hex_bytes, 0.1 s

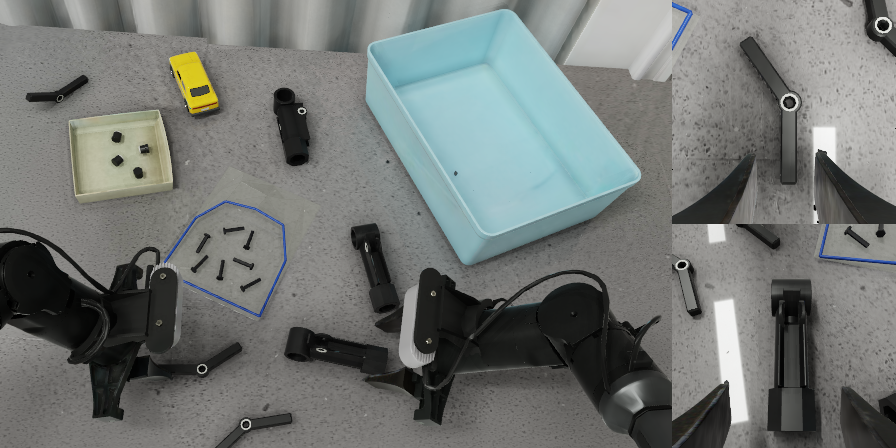R 125 656 230, -66 74 12, 19 1 98, 58. L -119 673 222, 44 90 2, 4 0 -100, 28. Camera 714, 9 86 51, 99 -11 0

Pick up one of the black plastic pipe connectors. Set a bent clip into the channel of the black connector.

7CF7FF8498008008006B47ED805847800800800BAD
